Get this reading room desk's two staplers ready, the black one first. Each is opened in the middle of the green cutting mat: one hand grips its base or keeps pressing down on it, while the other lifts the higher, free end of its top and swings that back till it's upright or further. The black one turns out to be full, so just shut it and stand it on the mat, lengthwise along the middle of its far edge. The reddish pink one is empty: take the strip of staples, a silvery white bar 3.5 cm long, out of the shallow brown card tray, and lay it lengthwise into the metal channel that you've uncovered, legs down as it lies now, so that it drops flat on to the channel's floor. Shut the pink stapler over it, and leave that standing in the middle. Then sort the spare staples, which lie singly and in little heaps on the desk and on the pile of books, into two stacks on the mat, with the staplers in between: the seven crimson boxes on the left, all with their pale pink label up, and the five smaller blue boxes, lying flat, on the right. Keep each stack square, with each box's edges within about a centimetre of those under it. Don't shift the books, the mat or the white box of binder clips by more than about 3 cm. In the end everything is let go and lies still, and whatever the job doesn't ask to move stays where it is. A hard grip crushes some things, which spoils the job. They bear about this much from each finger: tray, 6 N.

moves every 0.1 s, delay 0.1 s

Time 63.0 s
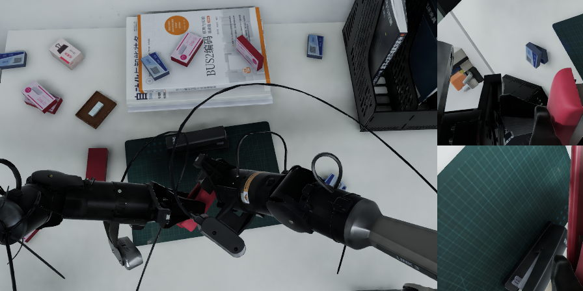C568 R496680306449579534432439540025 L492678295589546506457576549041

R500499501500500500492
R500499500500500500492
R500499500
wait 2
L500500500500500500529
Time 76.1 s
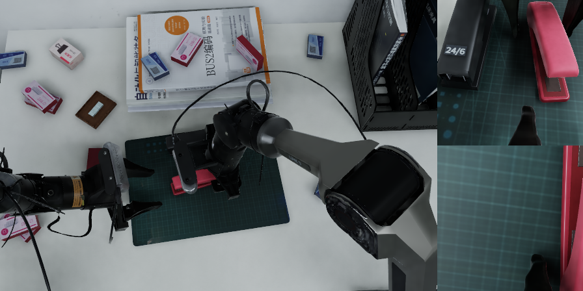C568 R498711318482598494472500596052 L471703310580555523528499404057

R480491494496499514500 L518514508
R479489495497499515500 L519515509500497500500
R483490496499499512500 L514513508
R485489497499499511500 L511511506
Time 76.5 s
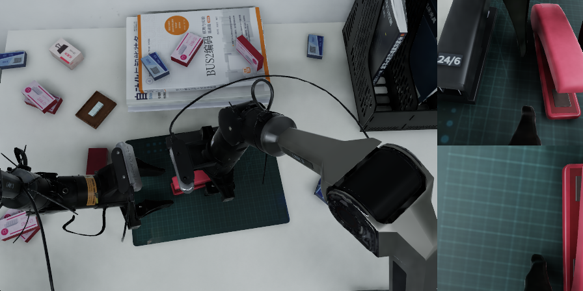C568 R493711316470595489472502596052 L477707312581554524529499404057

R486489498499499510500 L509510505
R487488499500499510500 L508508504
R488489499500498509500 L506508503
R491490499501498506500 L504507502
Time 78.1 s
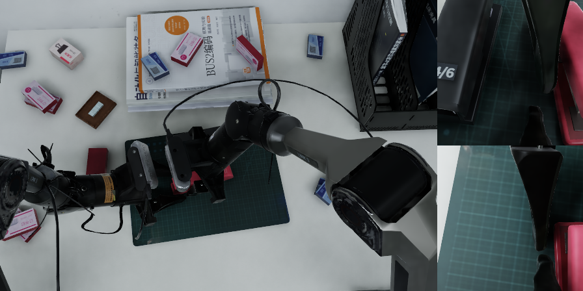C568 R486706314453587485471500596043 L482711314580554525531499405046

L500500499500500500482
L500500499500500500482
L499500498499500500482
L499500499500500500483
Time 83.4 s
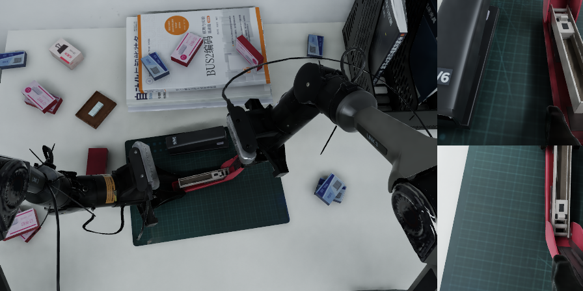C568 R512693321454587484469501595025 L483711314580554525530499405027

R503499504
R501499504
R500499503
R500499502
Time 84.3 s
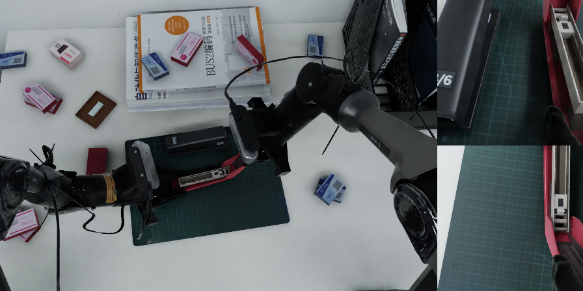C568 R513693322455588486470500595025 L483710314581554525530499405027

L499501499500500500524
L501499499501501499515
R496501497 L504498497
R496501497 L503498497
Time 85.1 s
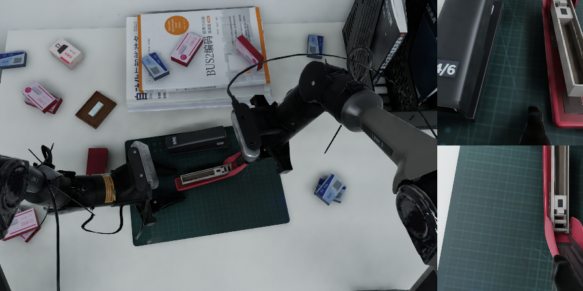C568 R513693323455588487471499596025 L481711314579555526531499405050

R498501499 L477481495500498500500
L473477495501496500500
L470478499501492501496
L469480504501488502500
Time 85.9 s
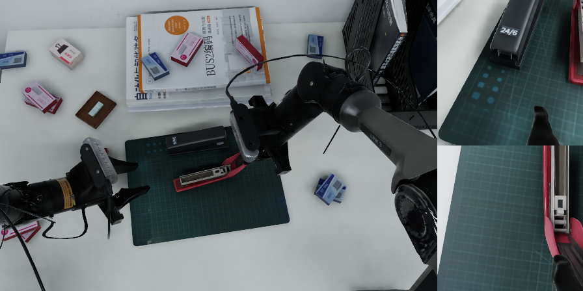C568 R513693323455588487471499596025 L463701315572555542550501413042

L468491518500485502494
L468492519500486502500
L469494522500487502495
L470494526500487503500
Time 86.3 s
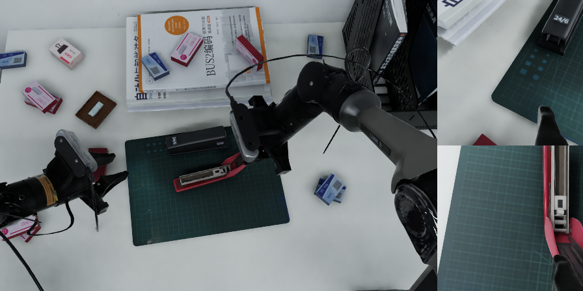C568 R513693323455588487471499596025 L453698320563557553564501423036

L471495529500488503495
L472497531500489502500
L473499532500490502500
L474502532499491501500
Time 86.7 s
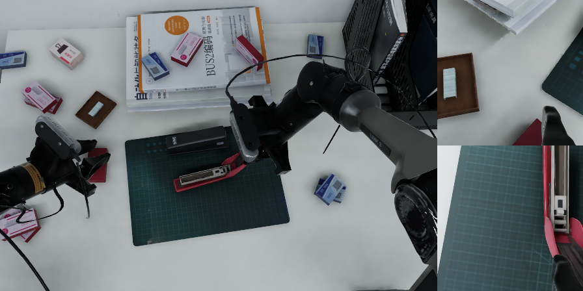C568 R513693323455588487471499596025 L444698328555558560573501432031

L475504532498491501500
L477504531498492501500
L483503523499494501500
L486503520499496501500
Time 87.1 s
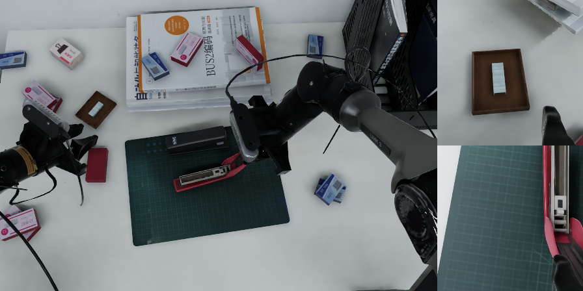C568 R513693323455588487471499596025 L437700338548560564580499440031

L488502518499497502500
L489502518500497502500
L490502515500497501500
L491501513
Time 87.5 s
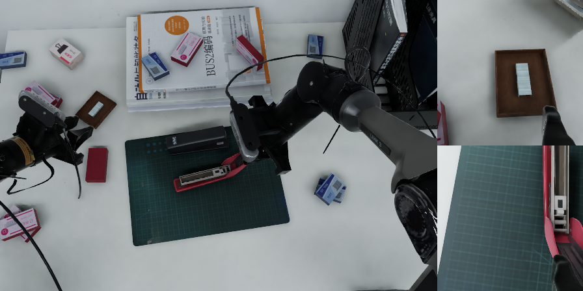C568 R513693323455588487471500596025 L434702342547561564581499442031

L492500513
L492499513500497501500
L493500512
L493500512
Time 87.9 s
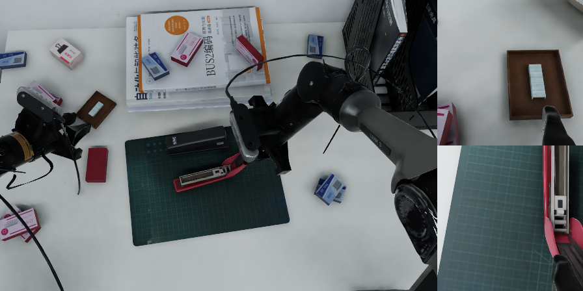C568 R513693323455588487471500596025 L433702345546561564582498443031

L494499509
L496498507
L496498505
L496498505
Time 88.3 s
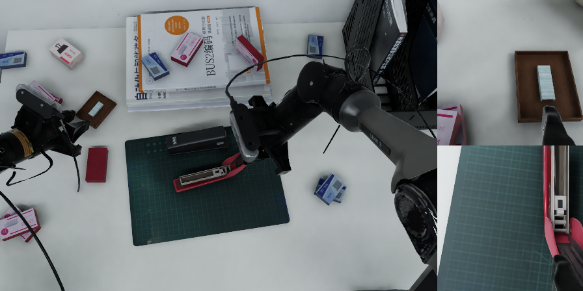C568 R513693323455588487471500596025 L432703346545562565583498444031

L496498505
L497497505
L497498504
L498499502
hold
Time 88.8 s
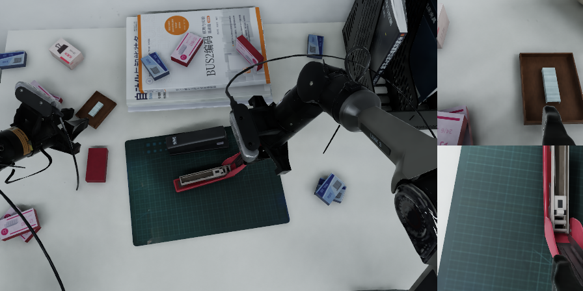C568 R513693323455588487471500596025 L431703347544562565583499444031

hold
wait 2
L503504505
L506509510
L508513513
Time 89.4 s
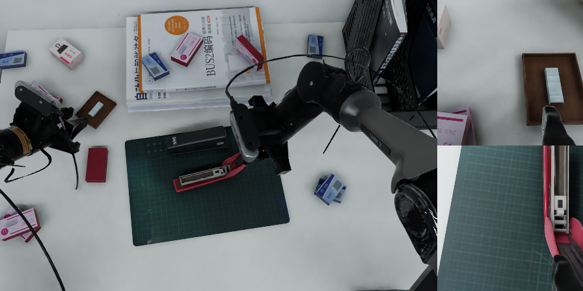C568 R513693323455588487471500596025 L431704348544562565583499445031

L509513514501499500500
L508511512
L506507509
L505505508
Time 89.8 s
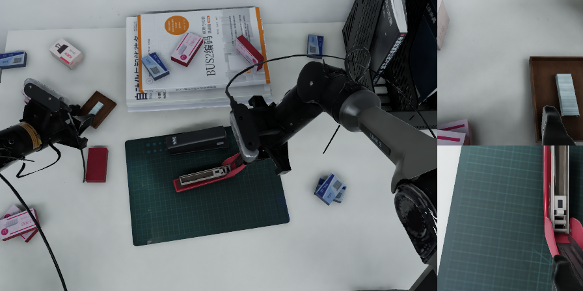C568 R513693323455588487471500596025 L433708352543562565584499445031

L506505507
L506505507
L506505506
L506504506
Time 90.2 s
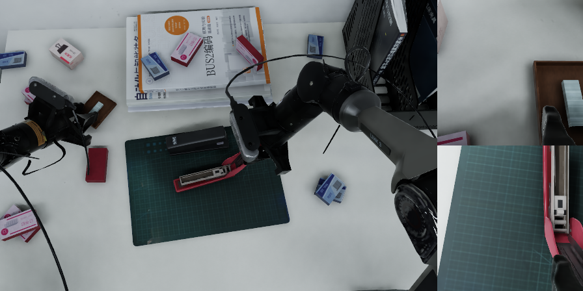C568 R513693323455588487471500596025 L434709354543562566584499446031

L506504506
L505503504
L503502503
L502501502
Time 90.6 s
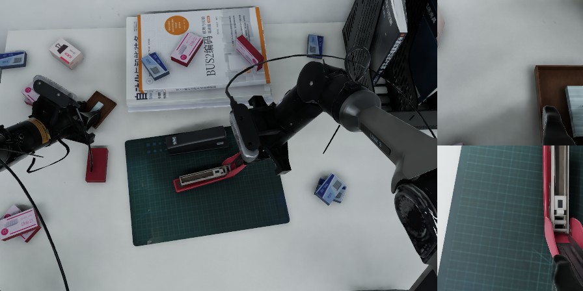C568 R513693323455588487471500596025 L435711355543562566584499446031

L502500501
L503500501501500500495
L503500501501500500495
L502500500501500500490
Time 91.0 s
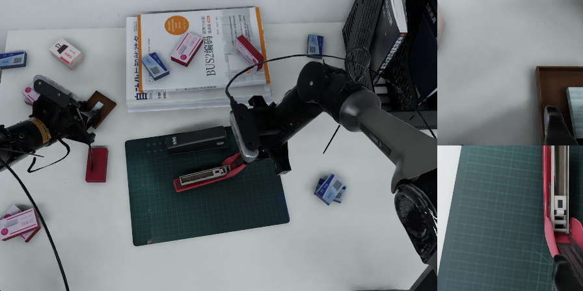C568 R513693323455588487471500596025 L435711356543562566584499446028

L502500499500500500490
L501500499500500500490
L501500499500500500491
L500500499500500500493
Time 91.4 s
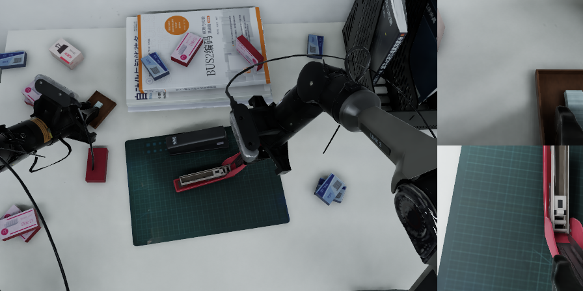C568 R513693323455588487471500596025 L435711356543561566584500446013

L500500499500500500495
L501501499499500500495
L500501499499500500495
L500501499500500500495
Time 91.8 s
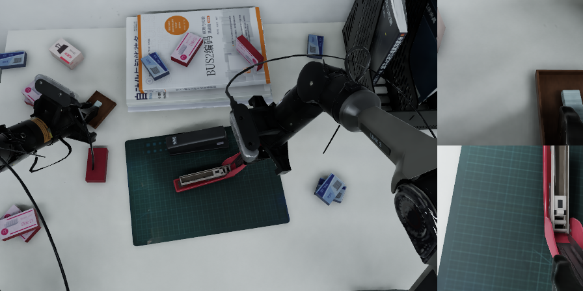C568 R513693323455588487471500596025 L435711356543561566584500446010

L500500499500500500505
hold
hold
hold
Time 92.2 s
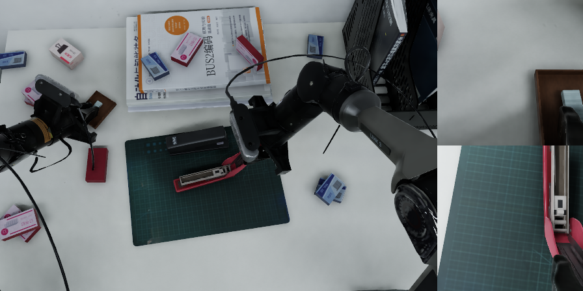C568 R513693323455588487471500596025 L435711356543561566584500446010

L500490499
L500479498
L505474490501500505500
L510474482502500510500
L515479476503501513500
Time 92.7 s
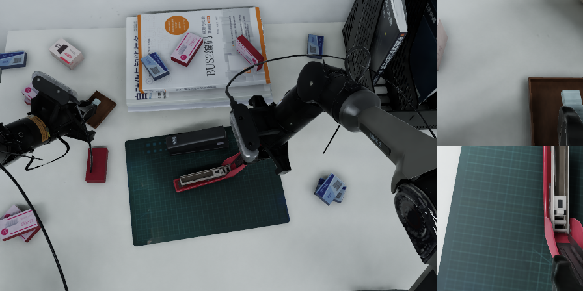C568 R513693323455588487471500596025 L437704353540563566584504446010

L516482475504501515500
L517484476504502515500
L517485476504503516500
L518486476503504515500
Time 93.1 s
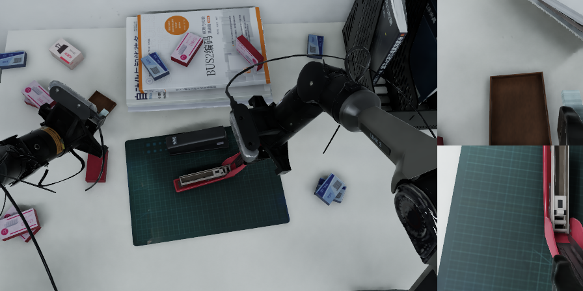C568 R513693323455588487471500596025 L443700345533567567581517443010

L519486476503505515500
L519486477502505514500
L519487478502506513500
L521489479500507512500
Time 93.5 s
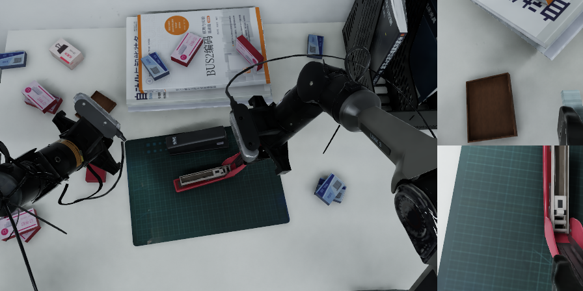C568 R513693323455588487471500596025 L450696337526570566572532438010

L523490478498508511500
L525492478495508509500
L527491480494508508500
L526491485494508506500
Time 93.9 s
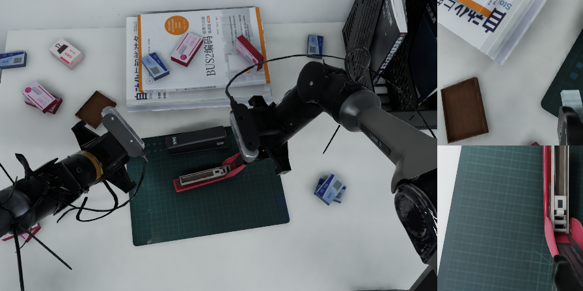C568 R513693323455588487471500596025 L458694328522576561561538430010

L521491491495507503500
L524492489493508501500
L530493487490510500500
L536494485488512500500
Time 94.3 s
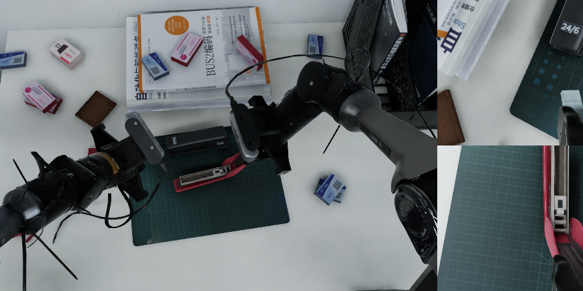C568 R513693323455588487471500596025 L467693323524583550552533421010

L538498485485513499500
L538501485483513498500
L536503487483512496500
L534503490484511495500
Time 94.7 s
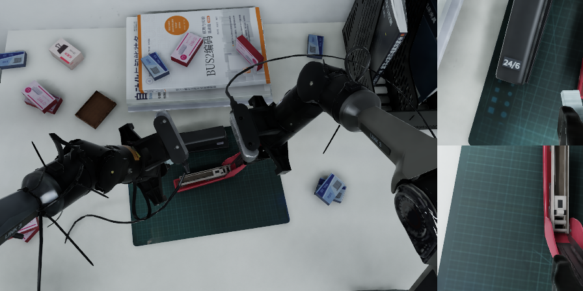C568 R513693323455588487471500596025 L477693319531589533542518411010

L527503493488509496500
L521505496491507496500
L516507499494505497500
L513507501496504497500
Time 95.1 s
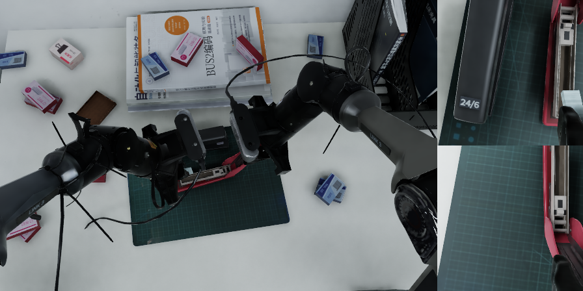C568 R513693323455588487471500596025 L486696316538591516533503406010

L511505502497502498500
L509502502498502498500
L507502503
L506504503
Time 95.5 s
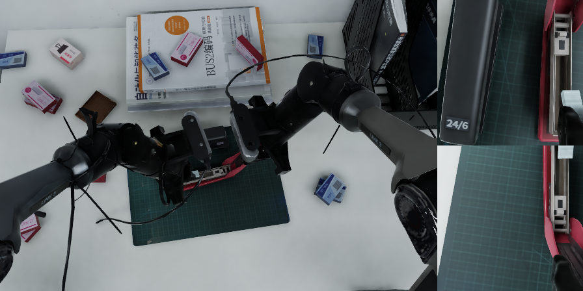C568 R513693323455588487471500596025 L487699316539591513532500405010

L505505504
L505506503
L504503504
L504501504
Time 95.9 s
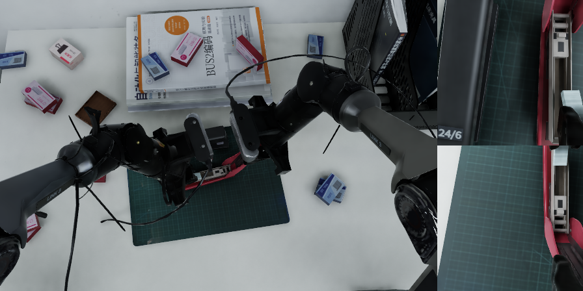C568 R513693323455588487471500596025 L488701316540591512531499405010

L503500503
L503499503
L503499503
L503499503
L502499502
L502498503
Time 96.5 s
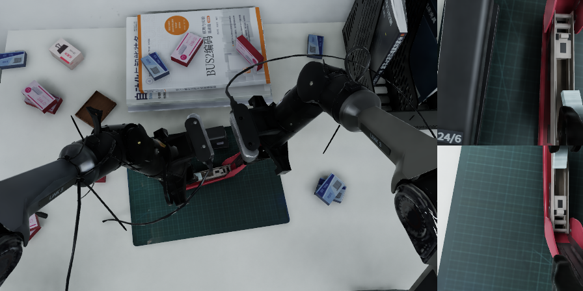C568 R513693323455588487471500596025 L489701316540591512531499405010

L502498502
L501498502
hold
hold
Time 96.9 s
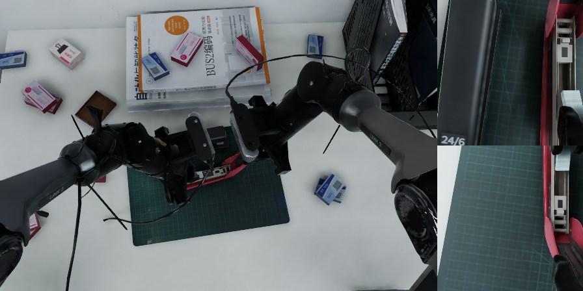C568 R513693323455588487471500596025 L489701316540591512531499405010

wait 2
L502501501500502500500
L505502502500505500500
L505502502500506500500
L503504500499504500500
L500506498
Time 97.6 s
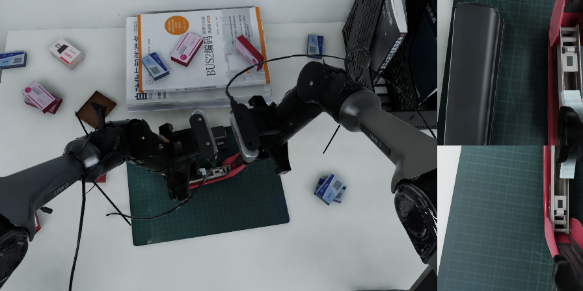C568 R513693323455588487471500596025 L491701318541590512527501404010

L499505497
L499503498
L498503498
L498503497
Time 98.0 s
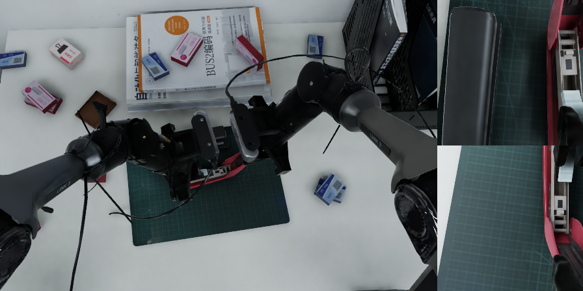C568 R513693323455588486471500596025 L491702318542590512526500403010

L498503497
L498503498
L498503498
L498503498
L499503498
L499503498
L499502498
L499502498
L499502498
L499502498
L499502498
L499502499
L499502499
L499501499
L499501499
L499501499
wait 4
L499501498
L498501497
L497502497500501501500
L496502496
L497502497
L497502497
L497501497
L497501497
L497502497
L498501498
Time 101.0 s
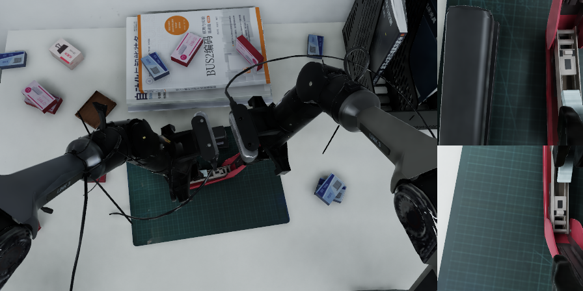C568 R513693322455588486470500596025 L491702317542590511525500403010

L498501498
hold
hold
hold
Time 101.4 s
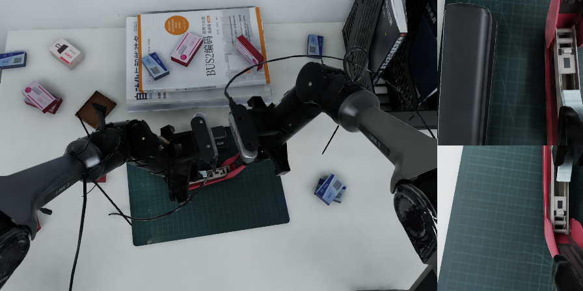C568 R513693322455588486470500596025 L491702317541590511525500403010

hold
L504494506
L504494505
L503495504
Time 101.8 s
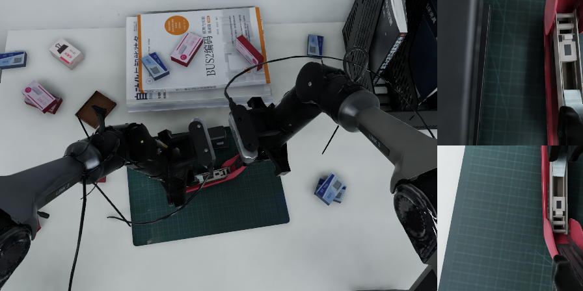C568 R513693322455588485470500595025 L489704316540591509525499403010

L501496503501499498500
L501496503
L502496502
L502496502
L502496502
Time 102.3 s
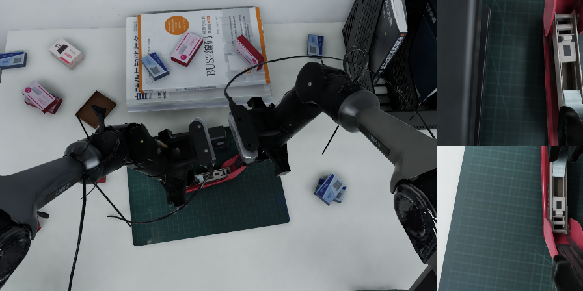C568 R513693322455588485470500595025 L489704316540591509524499403010

L502496502
L502496502
L502496502
L501497502
L501497501
L501497501
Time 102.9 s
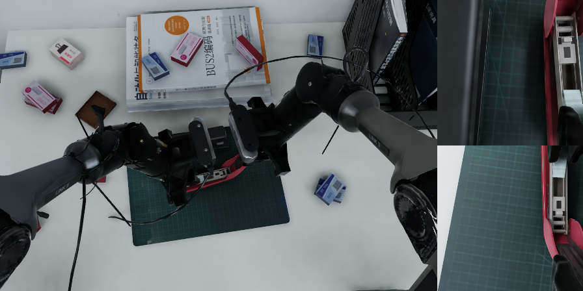C568 R513693322455588486470500595025 L489704316541591509525499403010

L501498501
hold
hold
hold
R500500500500500499525 L500502500500500500490
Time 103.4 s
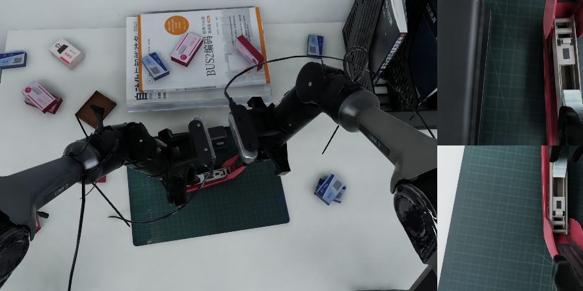C568 R513693322455588486470500595025 L490703316541591510525499403010

R500500500500500499525 L499504500
R500500500500500500514 L499505500
L499507500
R501501498 L499506500
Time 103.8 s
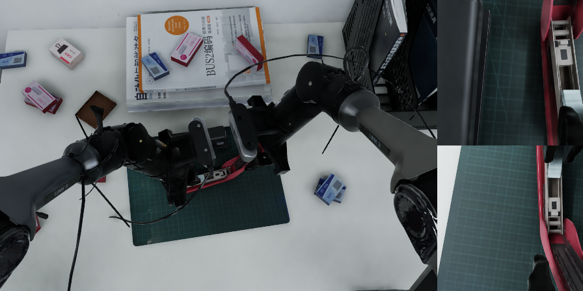C568 R512693323455588487471500596050 L490703316542590510525499403010

R501501498 L499505500
R510502500 L499505500500499501509
R520504501499501499500 L499505500
R528505501 L499505500500500501514
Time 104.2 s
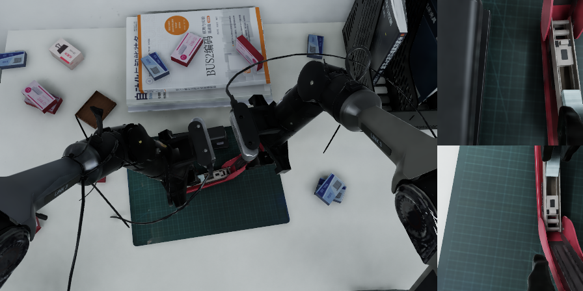C568 R514692324454588488472499596050 L490704316542590510525499403011

R532506498 L499504501
R528506496498499499500 L499503500499500501495
R522505495 L500502500500500500488
R513504494498499500460 L500501500500500500495
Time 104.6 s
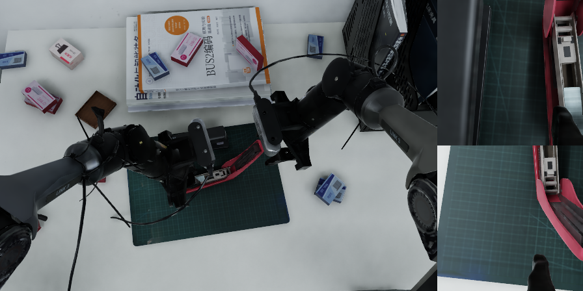C568 R524694326454588489474499597050 L489705316541591510525499403013

R506503493498498500460
R502503492498498500473
R501502493498498500493
R501502493
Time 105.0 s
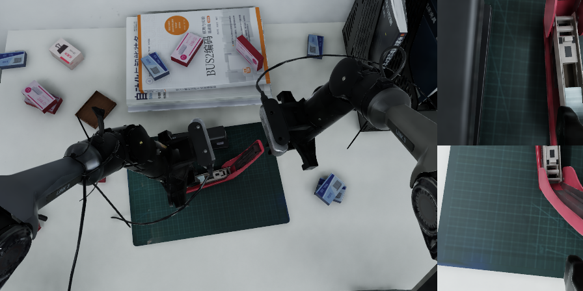C568 R525694326455588489474498597007 L489705316541591510526499403012

R501502494
R501502494
R501501496
R500500498
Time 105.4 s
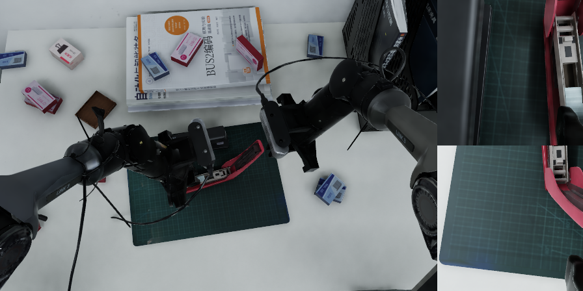C568 R525694324455588487473500596007 L489705316541591510526499403012

hold
hold
hold
hold
L500500500500500500512
